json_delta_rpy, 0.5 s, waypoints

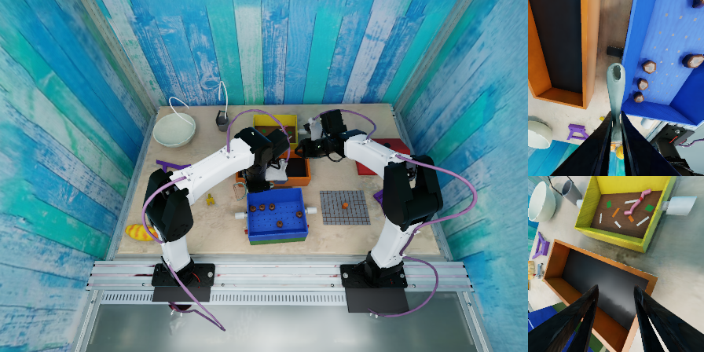R 424 -96 107, 37 53 -76, 34 -84 -42, 43. L 256 71 142, 6 8 -100, -97 -24 -8, 12. Camera -108 22 852, 49 3 -87, 1 -100 -2

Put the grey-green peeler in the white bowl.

{"right": {"position": {"x": -37.8, "y": -9.9, "z": 25.9}, "rotation": {"roll": -1.3, "pitch": -8.6, "yaw": 14.7}, "grip": 0.48}, "left": {"position": {"x": 45.5, "y": 58.4, "z": 25.2}, "rotation": {"roll": 2.2, "pitch": -5.5, "yaw": -2.0}, "grip": 0.00}}
